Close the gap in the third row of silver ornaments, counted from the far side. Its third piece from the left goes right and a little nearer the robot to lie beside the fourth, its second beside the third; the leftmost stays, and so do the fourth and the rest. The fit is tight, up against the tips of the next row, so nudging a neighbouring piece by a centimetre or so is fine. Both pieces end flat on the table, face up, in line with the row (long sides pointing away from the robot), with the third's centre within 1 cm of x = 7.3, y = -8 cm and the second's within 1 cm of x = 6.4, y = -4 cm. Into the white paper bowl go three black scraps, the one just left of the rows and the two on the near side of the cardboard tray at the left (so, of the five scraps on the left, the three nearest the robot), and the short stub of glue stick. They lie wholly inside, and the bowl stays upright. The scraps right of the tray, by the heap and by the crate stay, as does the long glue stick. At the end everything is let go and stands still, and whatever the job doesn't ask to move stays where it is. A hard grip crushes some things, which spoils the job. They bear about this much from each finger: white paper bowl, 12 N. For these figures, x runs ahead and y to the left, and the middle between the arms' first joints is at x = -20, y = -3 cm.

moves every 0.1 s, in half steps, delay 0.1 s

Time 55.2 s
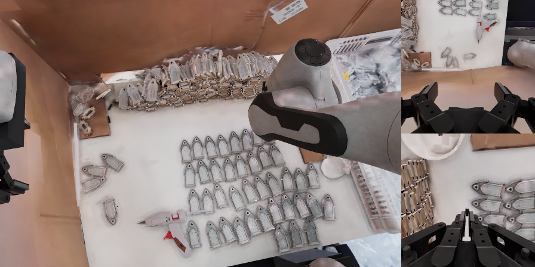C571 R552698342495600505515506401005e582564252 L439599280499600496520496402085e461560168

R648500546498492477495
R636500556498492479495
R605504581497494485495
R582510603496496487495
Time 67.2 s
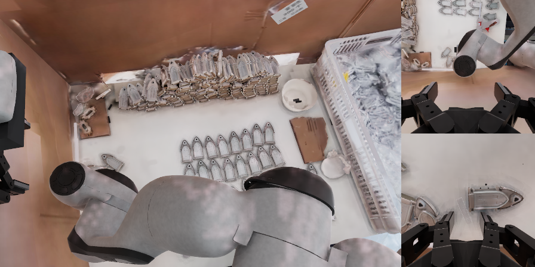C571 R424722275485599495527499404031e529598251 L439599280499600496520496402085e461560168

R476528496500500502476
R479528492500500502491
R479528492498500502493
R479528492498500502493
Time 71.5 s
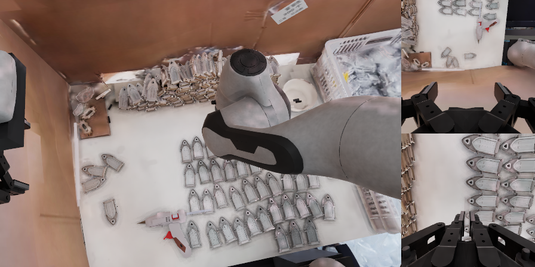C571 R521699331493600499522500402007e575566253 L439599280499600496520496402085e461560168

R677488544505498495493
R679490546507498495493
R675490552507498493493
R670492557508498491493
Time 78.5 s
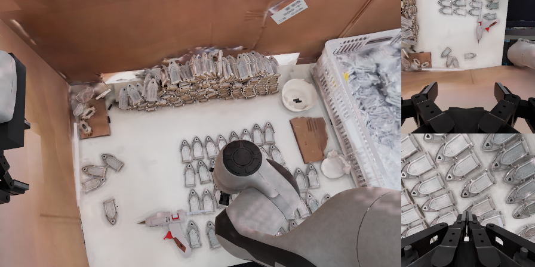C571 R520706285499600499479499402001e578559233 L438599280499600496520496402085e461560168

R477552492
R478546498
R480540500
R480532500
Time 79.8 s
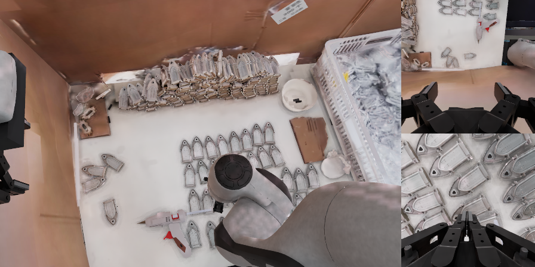C571 R517713282500600500477500403001e572561239 L438599280499600496520496402085e461560168

R497504504
hold
R504494501
R504494501
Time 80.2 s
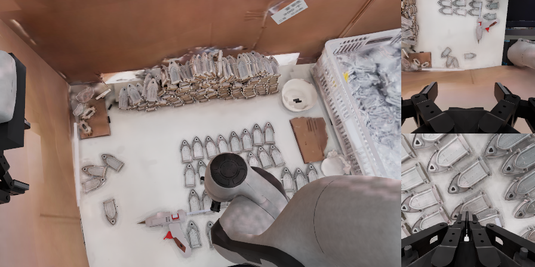C571 R515715282500600499477499403001e571562241 L438599280499600496520496402085e461560168

R504494501
R504494501
R504494501
R504494501
R504494501
R504494501
R504494499
R504494499
R504494499
R505496497
R505498497
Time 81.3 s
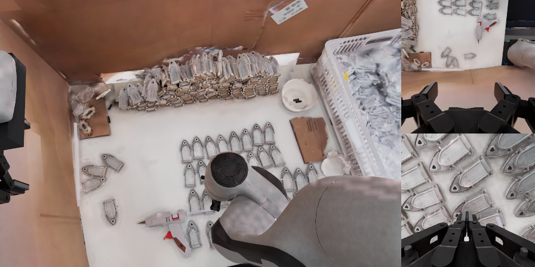C571 R515714283499600500477500403001e571562241 L438599280499600496520496402085e461560168

R505500497
R503500496
hold
hold
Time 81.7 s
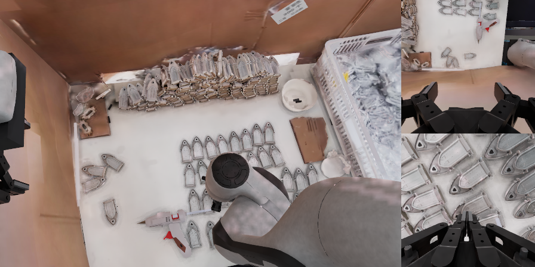C571 R516714282500600500477500403001e571562240 L438599280499600496520496402085e461560168

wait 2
R500506498
R500512498
R500516498
R498520498
R498522500
R496526501
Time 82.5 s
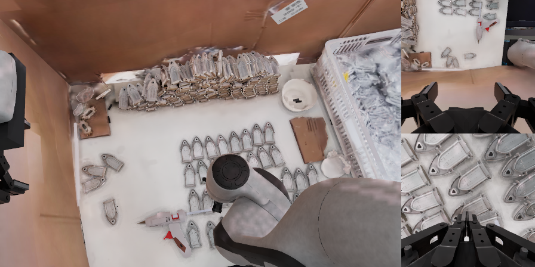C571 R516715282500600500478500403001e571562240 L438599280499600496520496402085e461560168

R494528501
R493532503
R492534500
R490534500
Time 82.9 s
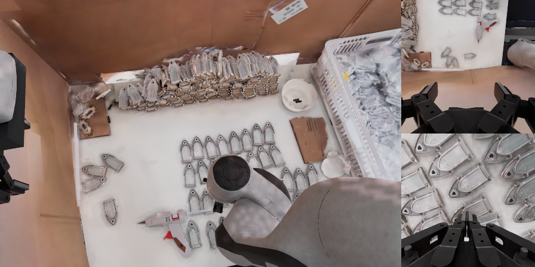C571 R517715282500600500478500402001e571562241 L438599280499600496520496402085e461560168

R490532500
R490528500
R487526502
R487524502
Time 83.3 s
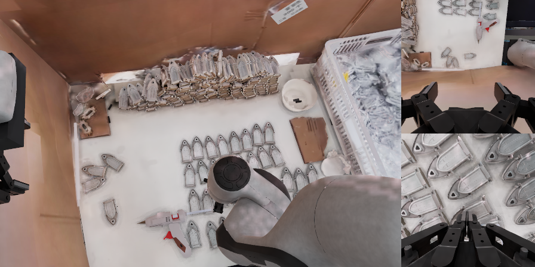C571 R517717282500600500478500403001e570563242 L438599280499600496520496402085e461560168

R487524502
R489522502
R491518502
R491510504
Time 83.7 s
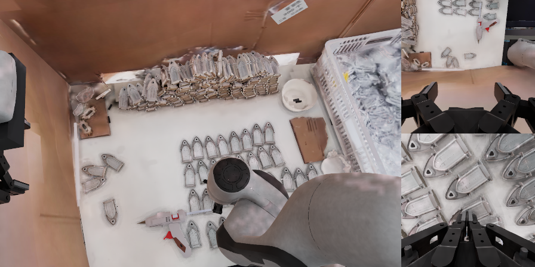C571 R517719281500600500477500403001e569564243 L438599280499600496520496402085e461560168

R493504505
R495506503
R498506502
R500506500
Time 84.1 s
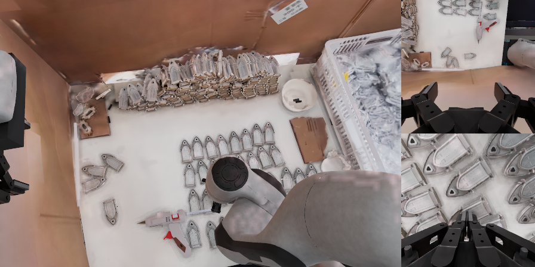C571 R516719282499600500477500403001e568564244 L438599280499600496520496402085e461560168

R500504498
R502504498
R505506495
R510508490
R517508483
R526506479
R534506470
R544506461
R553506455
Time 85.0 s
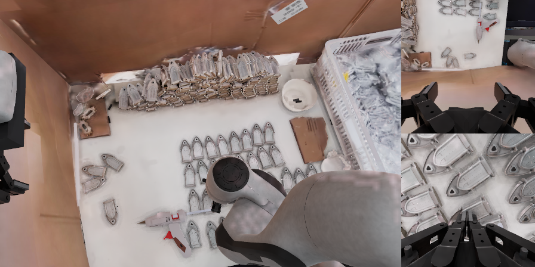C571 R516719282498600501477500403001e568564244 L438599280499600496520496402085e461560168

R559506448
R563508447497500493499
R565508445495500493499
R565508445495500493499
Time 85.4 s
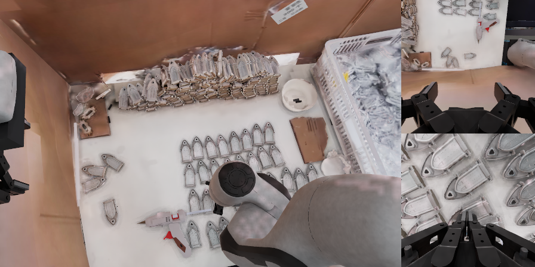C571 R517719281497600502477501403001e569563243 L438599280499600496520496402085e461560168

R565508447495500493499
R560508450494500491499
R560508450494500491499
R560508450494500491499
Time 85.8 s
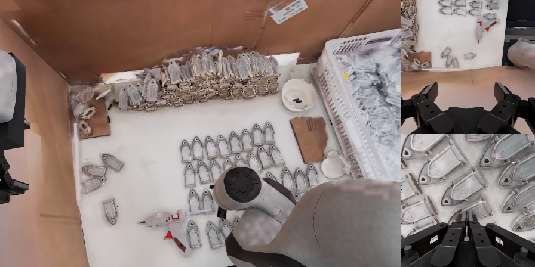C571 R519719279496600502477502403001e570563242 L438599280499600496520496402085e461560168

R556508454493500493499
R553508455495500493499
R551508459495500493499
R548508460495500493499
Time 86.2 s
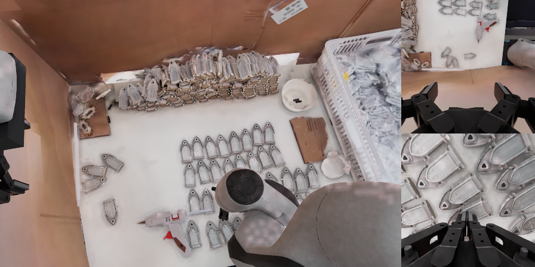C571 R521719278497600502477502403001e571562241 L438599280499600496520496402085e461560168

R548508460493500493499
R548508462493500493499
R548508462494500491499
R548508462494500491499
R551506457494500491499
R554506453494500491499
R556506450494500491499
R559506446493500493499
R556506450493500493499
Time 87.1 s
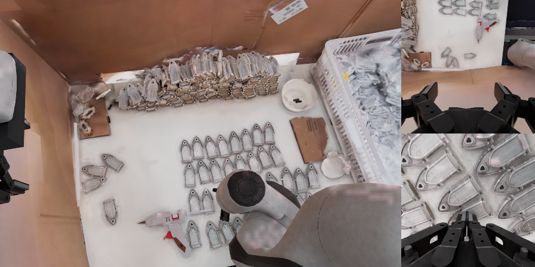C571 R521719277497600502477502403001e571562241 L438599280499600496520496402085e461560168

R554506453495500493499
R549508456495500493499
R546506460495500493499
R544506461495502493499
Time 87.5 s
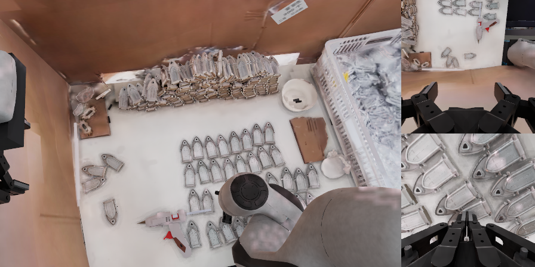C571 R523719276497600502478502403001e571562240 L438599280499600496520496402085e461560168

R544506461493502493499
R544506461493500493499
R544506461493500493499
R524494480493500493499
R503480496493500493499
R500478500493500493499
R485466505495500493499
R472456509
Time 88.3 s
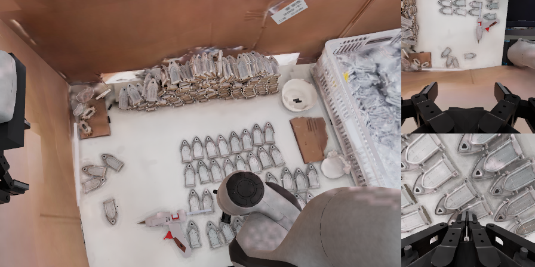C571 R522718276499600501477501403001e571562240 L438599280499600496520496402085e461560168

R450458515
R440464517
R445472512
R450486507
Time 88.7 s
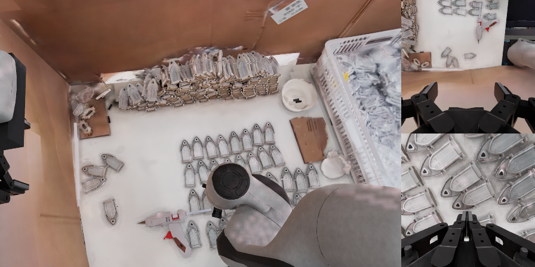C571 R515715279500600501478501402001e571562240 L438599280499600496520496402085e461560168

R457498502
R469502500
R478508500
R486510499
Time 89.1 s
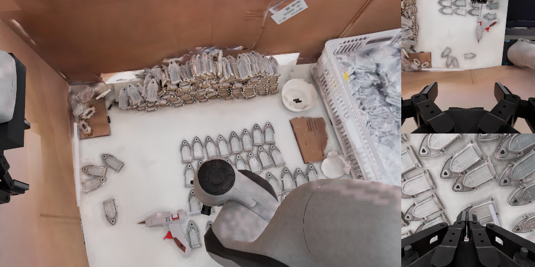C571 R508715281499600501477501403001e568563242 L438599280499600496520496402085e461560168

R492506499
R498504500
R500502500
R502502500
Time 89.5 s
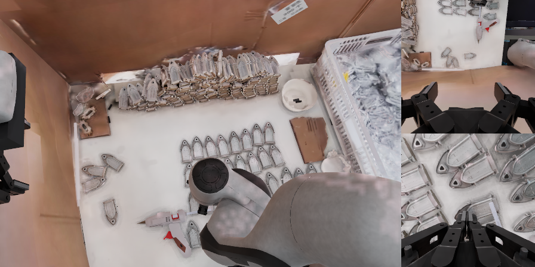C571 R507718280500600500477500403001e565565244 L438599280499600496520496402085e461560168

R500502502
R500502502
R498502502
R500504500
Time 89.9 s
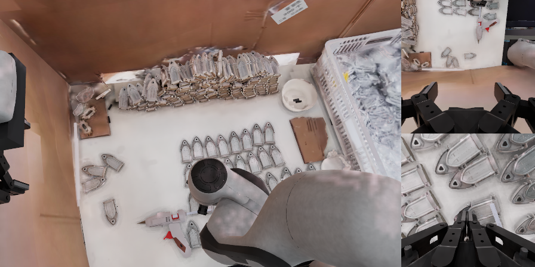C571 R507719280501600500477500403001e565566245 L438599280499600496520496402085e461560168

R500508500
R502508500
R502508500
R502508498
